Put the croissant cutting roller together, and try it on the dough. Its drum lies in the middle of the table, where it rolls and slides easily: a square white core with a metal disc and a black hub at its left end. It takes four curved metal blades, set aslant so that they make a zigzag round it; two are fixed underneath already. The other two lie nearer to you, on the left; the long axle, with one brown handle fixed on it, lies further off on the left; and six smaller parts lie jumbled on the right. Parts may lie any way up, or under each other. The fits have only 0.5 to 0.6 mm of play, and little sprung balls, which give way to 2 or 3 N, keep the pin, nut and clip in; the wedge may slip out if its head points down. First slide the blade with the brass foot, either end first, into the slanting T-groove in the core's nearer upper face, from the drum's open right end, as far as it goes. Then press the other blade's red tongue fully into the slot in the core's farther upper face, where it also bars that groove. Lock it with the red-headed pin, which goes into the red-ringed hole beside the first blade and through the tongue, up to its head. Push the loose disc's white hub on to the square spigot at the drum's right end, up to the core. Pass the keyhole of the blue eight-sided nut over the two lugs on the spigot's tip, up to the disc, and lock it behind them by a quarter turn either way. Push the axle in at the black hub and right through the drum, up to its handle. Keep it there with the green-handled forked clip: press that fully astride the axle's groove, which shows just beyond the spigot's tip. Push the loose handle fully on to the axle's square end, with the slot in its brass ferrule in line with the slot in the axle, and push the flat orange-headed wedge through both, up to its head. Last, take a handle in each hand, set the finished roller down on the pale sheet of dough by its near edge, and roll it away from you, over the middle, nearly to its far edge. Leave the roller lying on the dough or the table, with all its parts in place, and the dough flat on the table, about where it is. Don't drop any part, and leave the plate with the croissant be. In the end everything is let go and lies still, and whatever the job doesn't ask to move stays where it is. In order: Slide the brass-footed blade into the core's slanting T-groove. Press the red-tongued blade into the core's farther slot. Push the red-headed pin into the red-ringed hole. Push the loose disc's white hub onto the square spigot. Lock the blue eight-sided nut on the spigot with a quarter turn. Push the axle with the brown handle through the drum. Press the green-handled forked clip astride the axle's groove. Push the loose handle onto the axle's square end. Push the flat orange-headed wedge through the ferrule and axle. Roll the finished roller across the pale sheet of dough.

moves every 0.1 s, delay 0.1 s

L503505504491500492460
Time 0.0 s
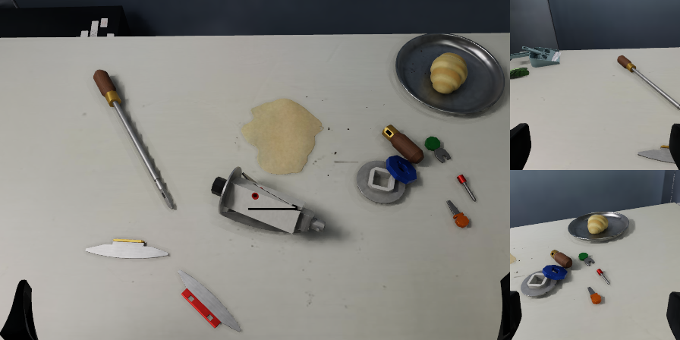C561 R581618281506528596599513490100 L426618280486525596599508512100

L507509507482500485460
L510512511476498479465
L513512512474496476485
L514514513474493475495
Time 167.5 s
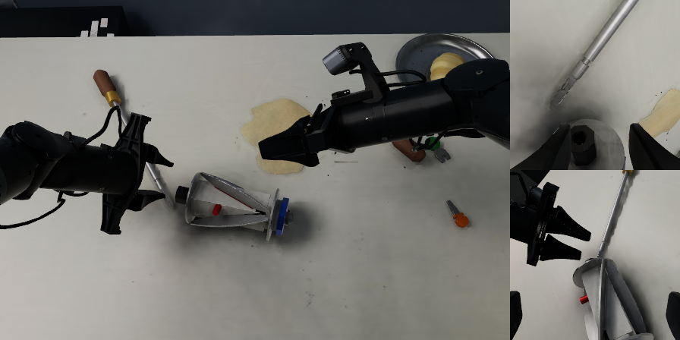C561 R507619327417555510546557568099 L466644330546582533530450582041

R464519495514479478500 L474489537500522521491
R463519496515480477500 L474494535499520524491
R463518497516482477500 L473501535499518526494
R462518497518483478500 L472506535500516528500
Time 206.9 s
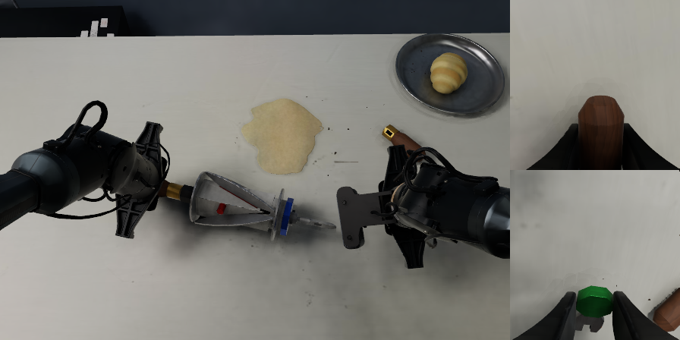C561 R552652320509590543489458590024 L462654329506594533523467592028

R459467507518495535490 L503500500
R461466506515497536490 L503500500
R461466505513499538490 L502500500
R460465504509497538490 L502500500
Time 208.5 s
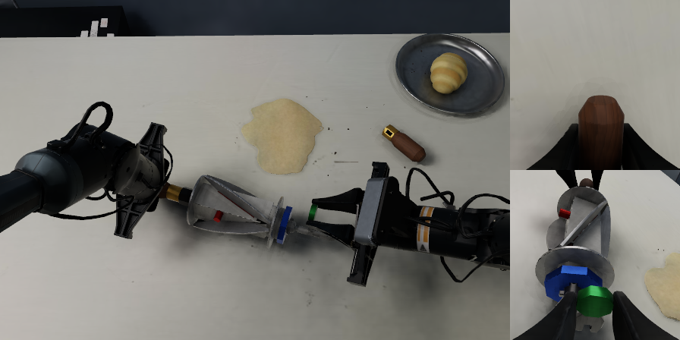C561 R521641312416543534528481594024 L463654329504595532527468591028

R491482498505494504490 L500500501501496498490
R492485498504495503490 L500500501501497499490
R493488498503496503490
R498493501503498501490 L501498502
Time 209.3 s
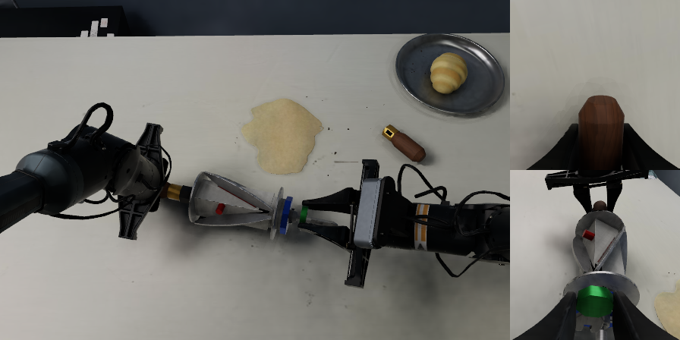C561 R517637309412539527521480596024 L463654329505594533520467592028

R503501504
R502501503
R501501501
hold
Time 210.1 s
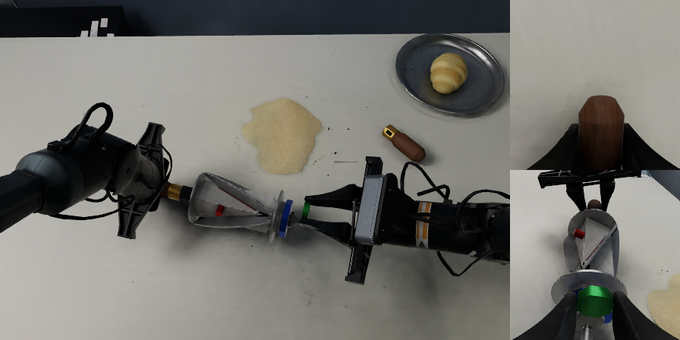C561 R518637311413539530523479595024 L463654329505594533523467591028

R496504502
R492507505
R492506504
R494506502
R497505500
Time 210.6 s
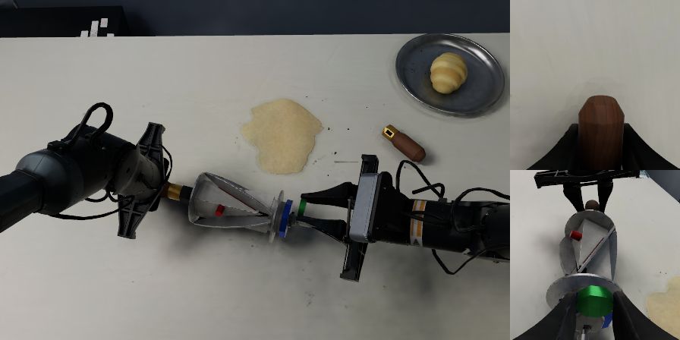C561 R517637312413539530524478595024 L463654329505594533523467591028

R498505500
R498505500
R498504500
R498503499
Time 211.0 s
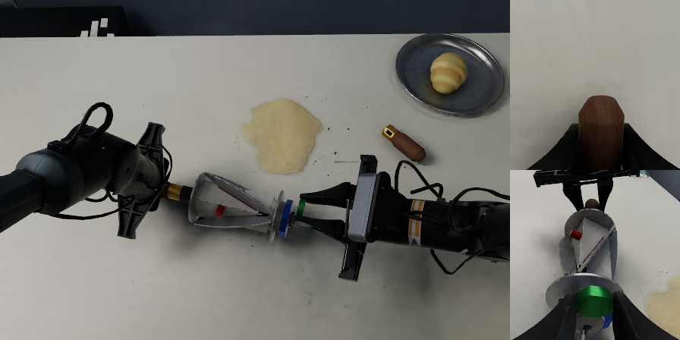C561 R517638312413539530523479595024 L463654329505594533523467592028

R499502499
hold
hold
hold
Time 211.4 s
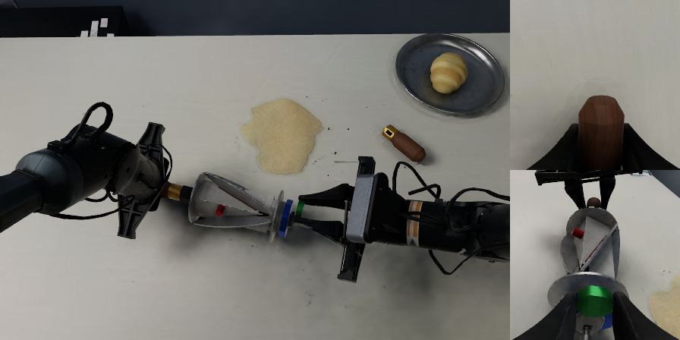C561 R516639312413539530523479595024 L463654329505594533523467592028

hold
R500500501
R500501501
R500502501
R500502501
R500503501
R500503501
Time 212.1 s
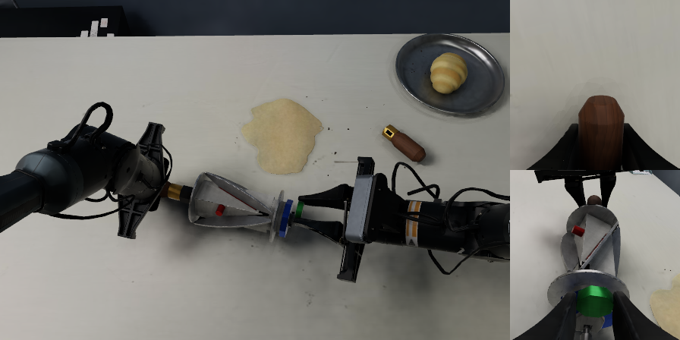C561 R516640312413540529523479595024 L463654329505594533523467592028

R499502501
R498501501
R498501501
R498501501
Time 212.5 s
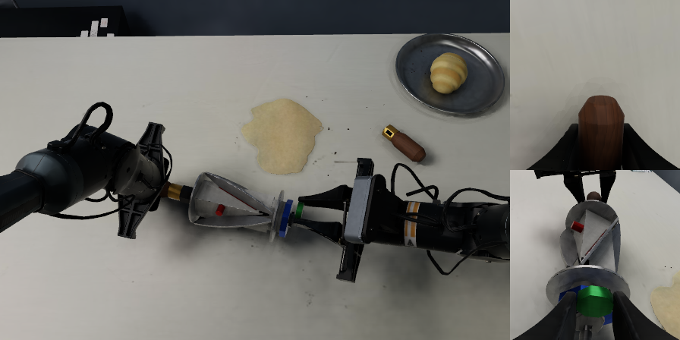C561 R516641312413540530523479595024 L463654329505594533523467592028

R498501500
R498501500
R498502500
R498502500
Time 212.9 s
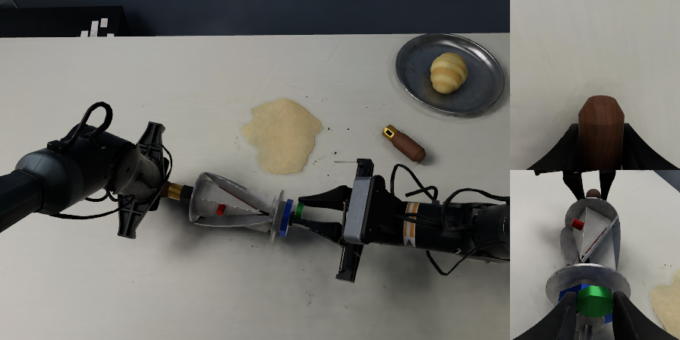C561 R517642313414540530523479595024 L463654329505594533523467592028

R498502499
R498501499
R498500499
R498500499
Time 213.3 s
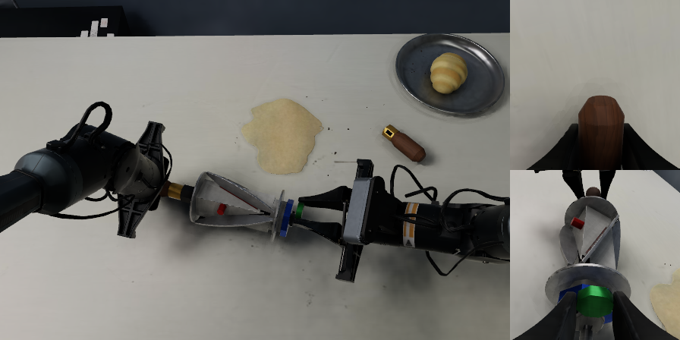C561 R517642313413540530523479595024 L463654330505594533523466591028

R498500499
R498500499
R498500499
hold
hold
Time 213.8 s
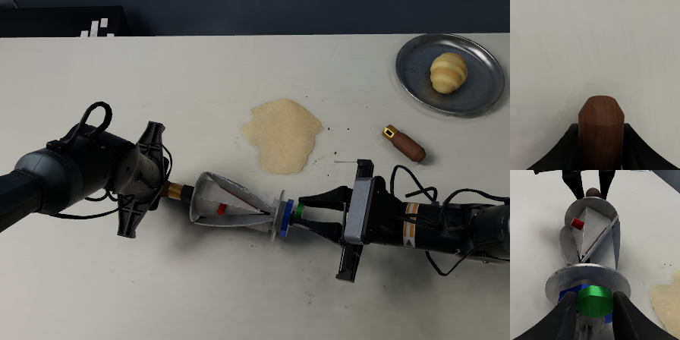C561 R517642313413539530524479595024 L463654330505594533523466591028

hold
R500502499
R501504499
R501506499
R502508499499500498490
R503509499
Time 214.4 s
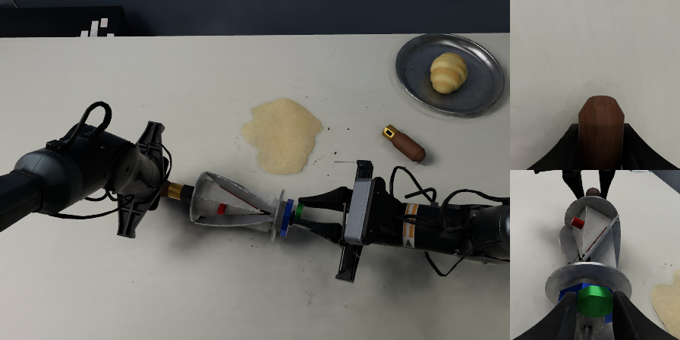C561 R517643313413539530524479595024 L463654330505594533523466591028

R503507499
R504509499
R504511498
R505513499498501497490
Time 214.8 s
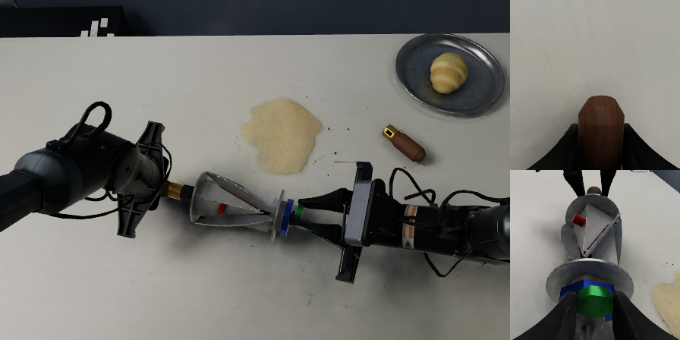C561 R517644313412538530523479595024 L463654330505594533523466591028

R506515498498501496490
R505515498497501496490
R505515498497501496490
R505515498497501495490
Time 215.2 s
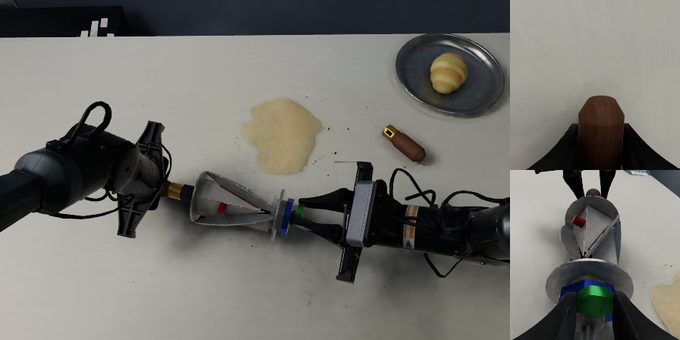C561 R517644313412536530523479595024 L463654330505594533522466591028

R505515498497501495490
R505515497497501495490
R505515498497501495490
R505515498497501495490
R505515497497501495490
R505515497497501495490
R505515497497501495490
R505515497497501495490
R505515497497501495490
R505515497497501495490
R504512498497501496490
R504509498498501497490
R503507498498500497490
R502505499499500498490
R501502499
R501500500500500500490
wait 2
R501500499500500499515
R501500499500500499515
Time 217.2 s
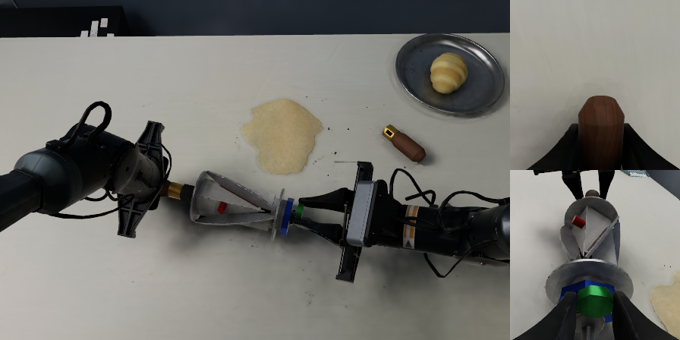C561 R517644313412536530524478595025 L463654330505594533522466592028

R501501499500500499512
hold
hold
hold
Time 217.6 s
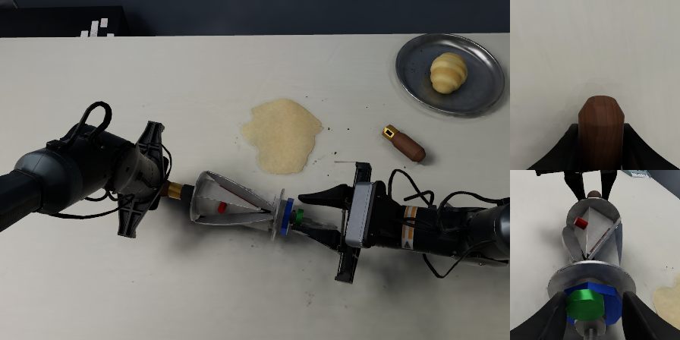C561 R516644313411536530523478595037 L463654330505594533522466591028

hold
R522493495501503497513
R542485490502505495513
R545487497506511488506
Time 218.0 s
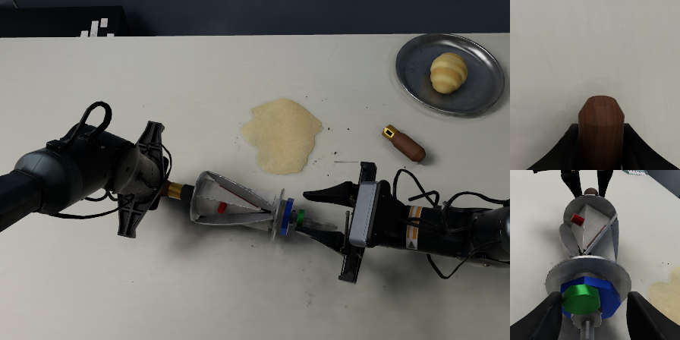C561 R520643313413537532525478594046 L463654330505594533522466592028

R537493505509516482500
R530500515510521477500
R530501521509523475500
R532502524505525475500
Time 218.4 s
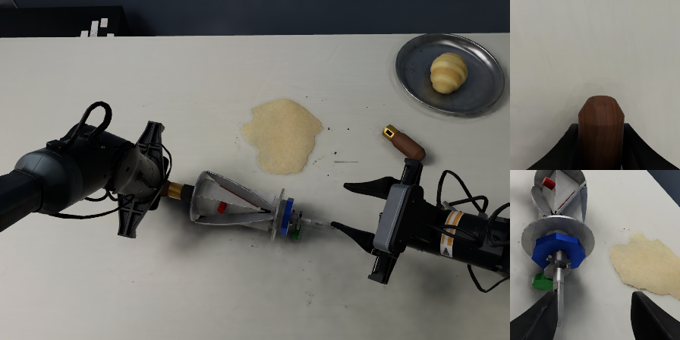C561 R532641315429549550535462586049 L463654330505594533522466592028

R534502525501525475500
R536502526496525477500
R536500529492524479500
R535498529488520479500
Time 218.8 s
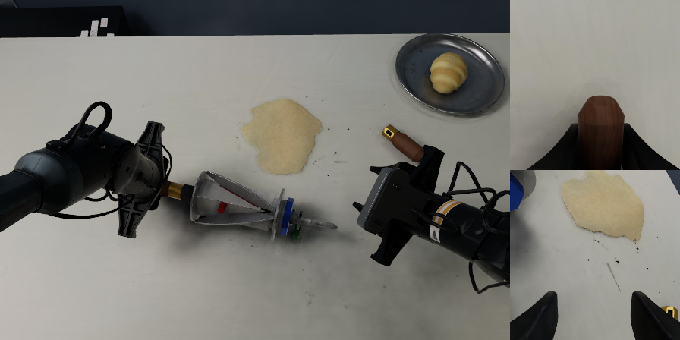C561 R543642324462565566543449575049 L463654330505594533522466592028

R535498527486516479500
R535500525482517482500
R534504523479518486500
R532505520476521496500
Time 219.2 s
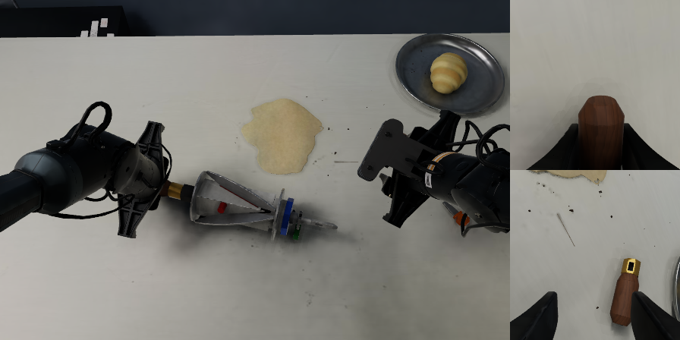C561 R554641334492580560546450573049 L463654330505594533522466592028

R530505518476524504500
R527504516476523512500
R524504515476521517500
R521503514478517522500
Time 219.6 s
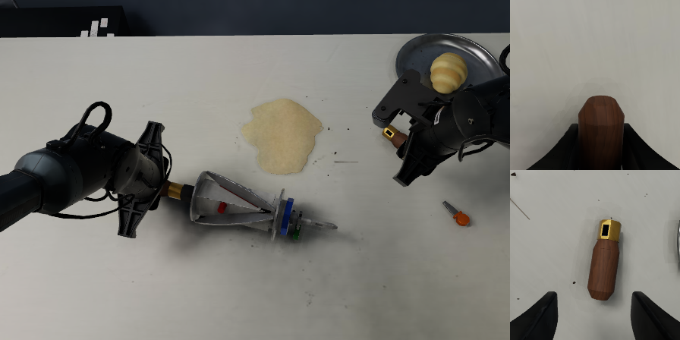C561 R564642342502593538566470569049 L463654330505594533522466592028

R519502514479514526500
R511501508486508519500
R503500502493503511500
R498500499498500504500
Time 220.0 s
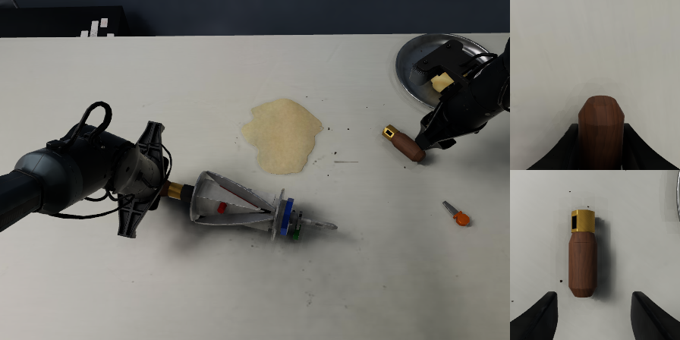C561 R571643347485597519580501560049 L463654330505594533522466592028

R496499500
R497499500
R497499500
R498499501
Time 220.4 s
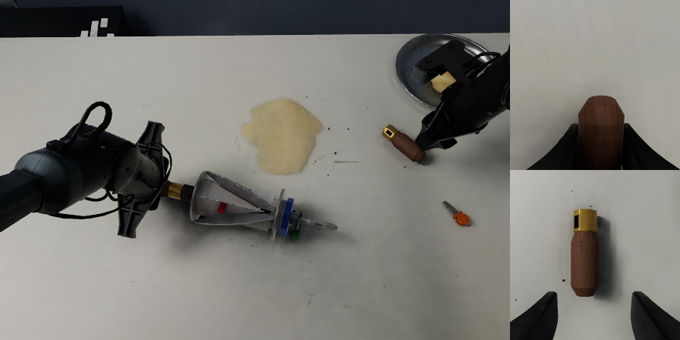C561 R570643347484597518580502560049 L463654330505594533522466592028

R498499501
hold
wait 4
R494512502
R487523504499498499500
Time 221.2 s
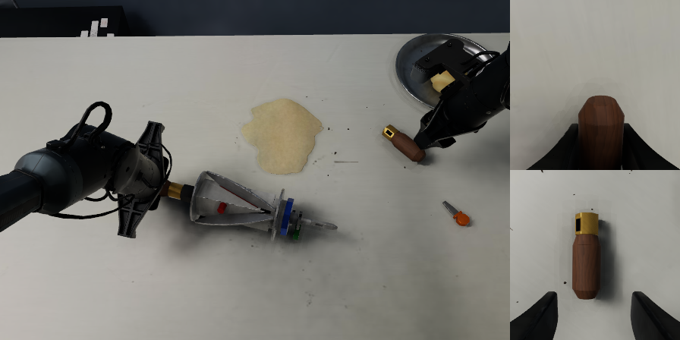C561 R570643347483597518580503560049 L463654330505594533522466592028

R487531505
R490532507
R494525507
R498519506
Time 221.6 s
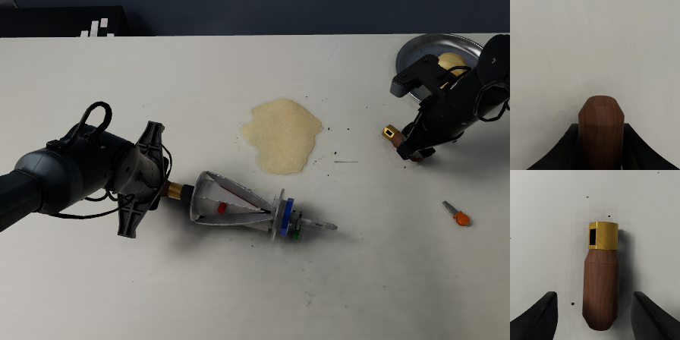C561 R565652348483597515578504562049 L463654330505594533522466591028

R499515504
R499514503
R500510502
R500506500
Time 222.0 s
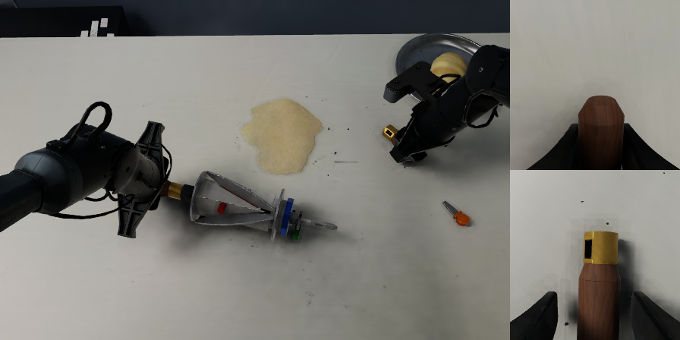C561 R565657349483597516579503562049 L463654330505594533522466591028

R501503500
R501503500
R501502500
R501502500
R501502499
R501502499
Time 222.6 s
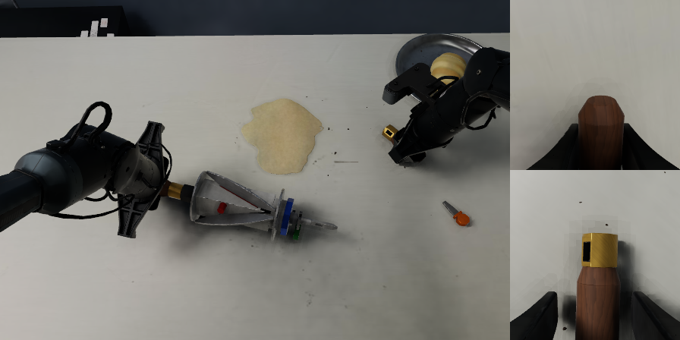C561 R565658349483597517579503562049 L463654330505594533522466591028

hold
hold
hold
hold
R500499500500500500460
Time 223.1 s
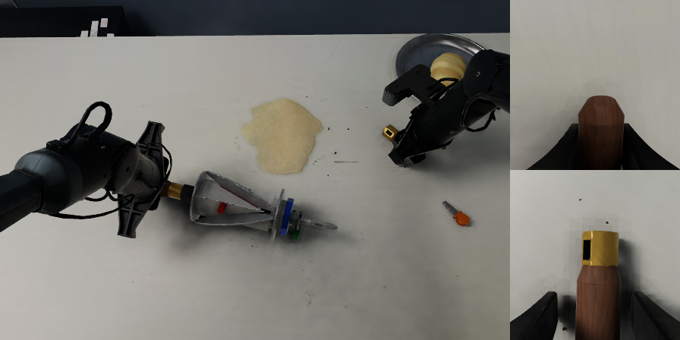C561 R565658349484597517579503561049 L463654330505594533522466591028

R500499500500500500460
R500500500500500500466
R500500500500500500473
R500499500500500500473
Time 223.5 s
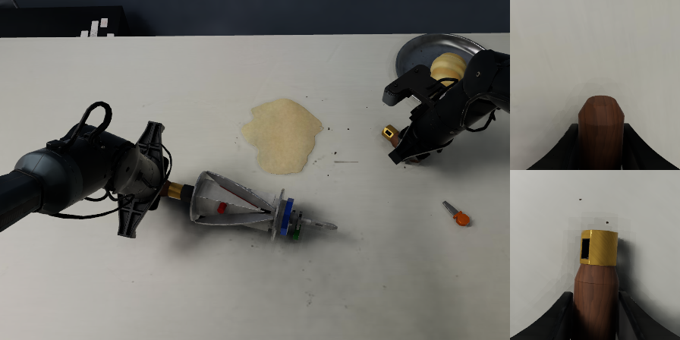C561 R565658349484597517579503561028 L463654330505594533522466591028

R500499500500500500473
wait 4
R498484497500499501490
R497468493500497501490
R488471473499488502490
R480480455499480503490
R473493442499473503490
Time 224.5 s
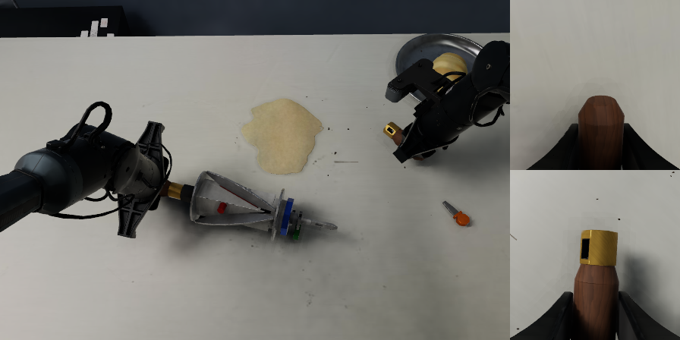C561 R563652345481597515575504566028 L463654330505594533522466591028

R470500437500471504490
R470501439502470504490
R469500442504471505490
R471500443506470505490
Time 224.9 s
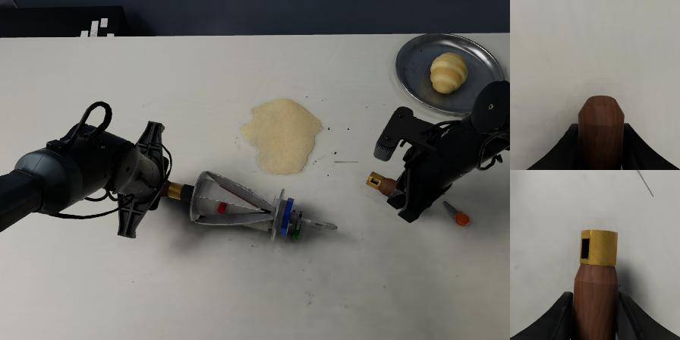C561 R555652322474596505549509587028 L463654330505594533522466591028

R471501442507470504490
R480499463505479503490
R490498484504490502490
R497497499503498501490
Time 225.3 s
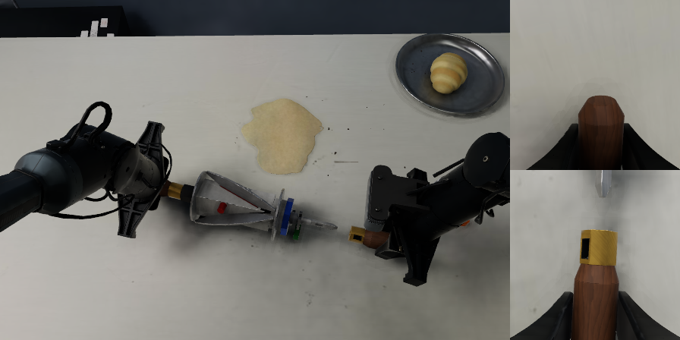C561 R547653305468595500521507598028 L463654330505594533522466591028

R499497502
R499497502
R499497501
R499498501
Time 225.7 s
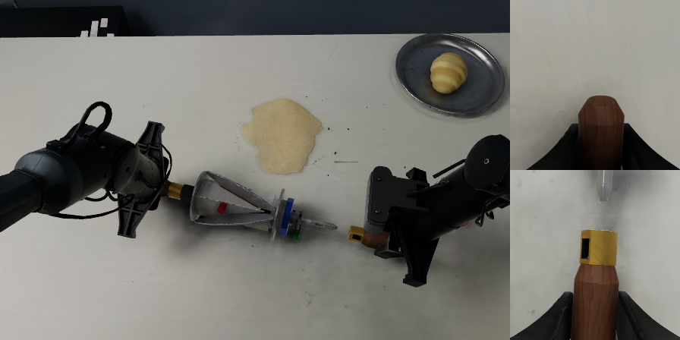C561 R547653305468595502521505598028 L463654330505594533522466591028

hold
hold
hold
R493500502497499502490
R486500505494498504490
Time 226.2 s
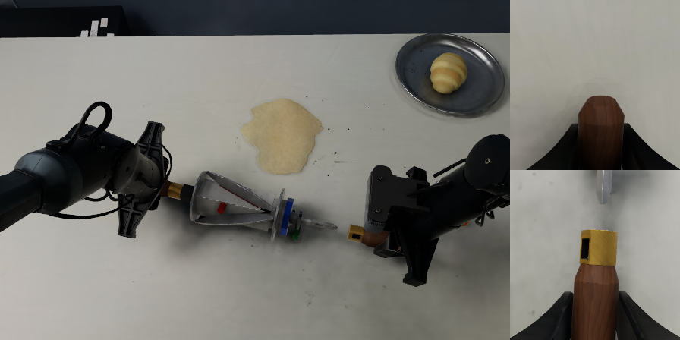C561 R547652306468595502521505598028 L463654330505594533522466591028

R488500505494498504490
R492501501495498503490
R497502498497499501490
R499502498
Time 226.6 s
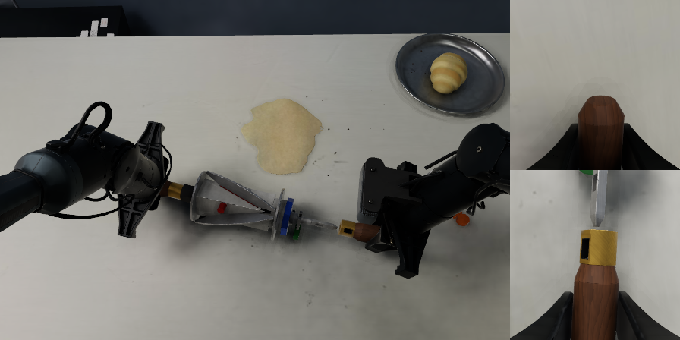C561 R544652307465594499519508598028 L463654330505594533522466591028

R499502499
R499502499
hold
hold
hold
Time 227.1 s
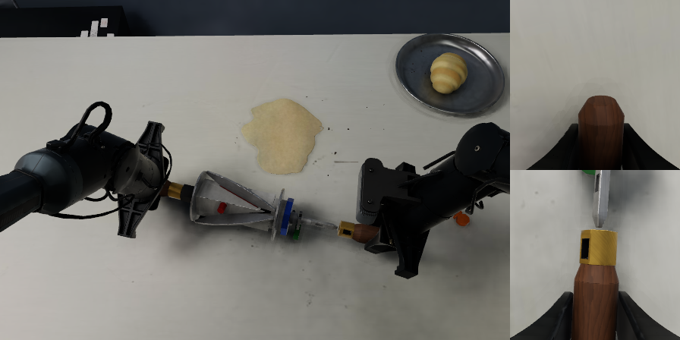C561 R543652307464593498519509598028 L463654330505594533522466591028

hold
hold
R501499500504501497490
R503499499509502495490
R502499500509502495490
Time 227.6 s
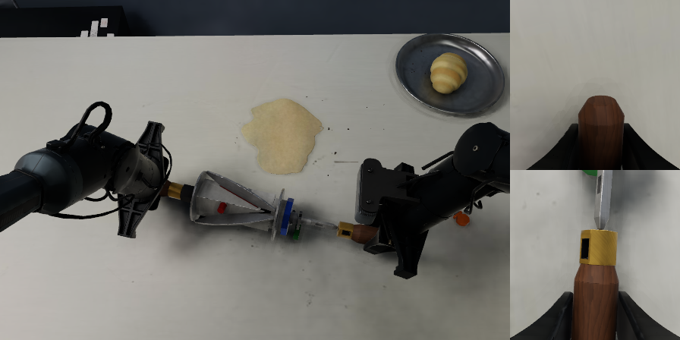C561 R543652306465594498519509598028 L463654330505594533522466591028

R500499502507501497490
R499498504504501498490
R498498503503501499490
R498498503503501499490
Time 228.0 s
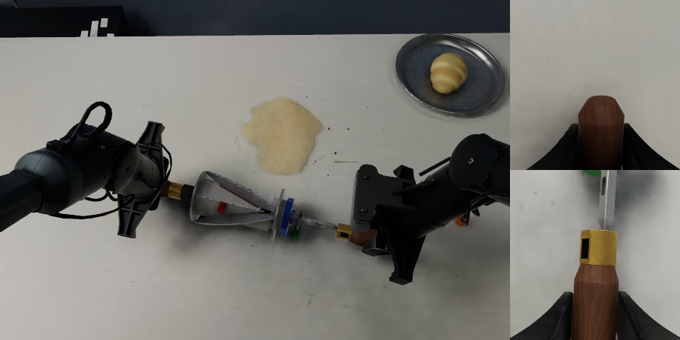C561 R543652306468595503520504598028 L463654330505594533522466592028

R499498504503500499490
R499498503503500499490
R499498503503500500490
R499497503503500500490
